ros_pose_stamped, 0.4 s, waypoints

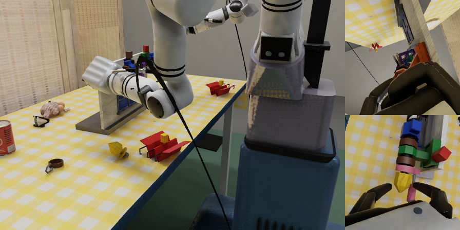R 429 -178 203, 7 51 -86, 97 17 18, 36, tips -7 71 134, -6 129 141, -14 89 85, -32 88 81, -51 93 79. L 423 165 194, 10 -96 -25, 94 1 34, 22, tips 13 74 133, 16 119 139, 20 86 84, 37 87 77, 55 94 72. Camera -49 878 391, 36 -86 -35, -92 -39 0
right_pose: {position: {x: 0.4294, y: -0.1782, z: 0.2028}, orientation: {x: -0.601, y: -0.754, z: -0.228, w: 0.134}}
right_gripper: {position: 0.0360}
right_thumb: {thumb_x: -0.0074, thumb_y: 0.0710, thumb_z: 0.1338}
right_index: {index_x: -0.0057, index_y: 0.1286, index_z: 0.1407}
right_middle: {middle_x: -0.0139, middle_y: 0.0886, middle_z: 0.0855}
right_ring: {ring_x: -0.0319, ring_y: 0.0880, ring_z: 0.0811}
right_little: {little_x: -0.0511, little_y: 0.0935, little_z: 0.0788}
left_pose: {position: {x: 0.4228, y: 0.1646, z: 0.1942}, orientation: {x: 0.624, y: 0.484, z: -0.322, w: 0.522}}
left_gripper: {position: 0.0219}
left_thumb: {thumb_x: 0.0131, thumb_y: 0.0736, thumb_z: 0.1327}
left_index: {index_x: 0.0155, index_y: 0.1194, index_z: 0.1394}
left_middle: {middle_x: 0.0202, middle_y: 0.0861, middle_z: 0.0838}
left_ring: {ring_x: 0.0374, ring_y: 0.0874, ring_z: 0.0773}
left_little: {little_x: 0.0555, little_y: 0.0941, little_z: 0.0725}

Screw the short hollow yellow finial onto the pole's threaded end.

right_pose: {position: {x: 0.4258, y: -0.1777, z: 0.2034}, orientation: {x: -0.563, y: -0.763, z: -0.317, w: 0.028}}
right_gripper: {position: 0.0436}
right_thumb: {thumb_x: -0.0074, thumb_y: 0.0712, thumb_z: 0.1338}
right_index: {index_x: -0.0057, index_y: 0.1284, index_z: 0.1407}
right_middle: {middle_x: -0.0139, middle_y: 0.0886, middle_z: 0.0854}
right_little: {little_x: -0.0511, little_y: 0.0935, little_z: 0.0787}
left_pose: {position: {x: 0.4235, y: 0.1649, z: 0.1940}, orientation: {x: 0.593, y: 0.529, z: -0.376, w: 0.477}}
left_gripper: {position: 0.0031}
left_thumb: {thumb_x: 0.0132, thumb_y: 0.0731, thumb_z: 0.1329}
left_index: {index_x: 0.0155, index_y: 0.1193, index_z: 0.1393}
